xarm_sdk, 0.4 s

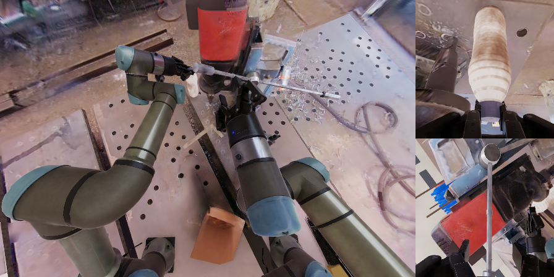R 595 7 461, 96 13 -26, -29 57 -77, 60. L 881 145 207, 39 -67 -63, 87 50 0, 23. Camera 377 73 782, 25 -1 -97, -2 -100 1
right.set_servo_cartesian([595.3, 6.8, 461.3, -108.6, 35.6, -93.2])
right.set_gripper_position(580)
left.set_servo_cartesian([881.5, 145.0, 207.0, 179.7, 51.2, 119.6])
left.set_gripper_position(225)

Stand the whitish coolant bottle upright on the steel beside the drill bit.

right.set_servo_cartesian([635.2, 13.6, 451.7, -108.6, 36.1, -93.2])
right.set_gripper_position(386)
left.set_servo_cartesian([880.7, 146.0, 205.6, 179.7, 51.2, 119.6])
left.set_gripper_position(584)
